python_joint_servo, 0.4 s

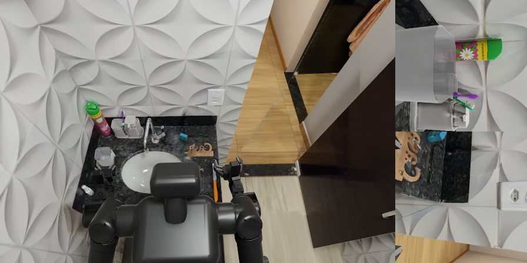R joints 44 -8 -6 -147 -8 27 6, 358 -228 106, 95 15 -28, 16 -99 2, 107. L joints 43 14 18 -126 19 0 2, 367 390 91, 99 13 -9, 12 -99 -6, 75. Camera -154 -47 1223, 51 -3 -86, -3 -100 2
right.servo_j([0.769, -0.146, -0.097, -2.567, -0.139, 0.474, 0.102])
right.gripper.move(0.107)
left.servo_j([0.748, 0.247, 0.319, -2.200, 0.333, 0.002, 0.033])
left.gripper.move(0.075)

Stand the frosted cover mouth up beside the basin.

left.servo_j([0.780, 0.304, 0.261, -2.107, 0.402, -0.100, 0.079])
left.gripper.move(0.068)
